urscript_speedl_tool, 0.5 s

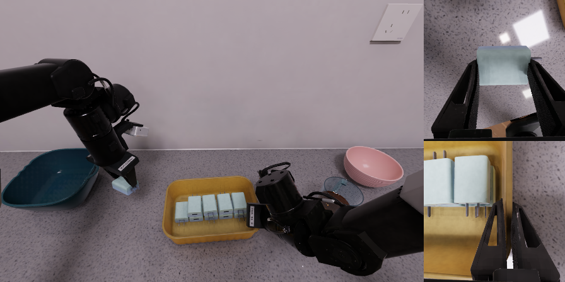R 116 428 254, -16 73 66, 99 16 6, 7. L -207 354 286, 6 100 3, 90 -4 -44, 47. Camera 489, 0 64 77, 100 0 0

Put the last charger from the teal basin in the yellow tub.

speedl(in_tool([0.000, 0.000, 0.000, 0.00, 0.00, 0.00]), a=5) # right
rq_move(253) # right
speedl(in_tool([0.041, 0.113, 0.024, -0.11, 0.08, 0.71]), a=5) # left
rq_move(249) # left
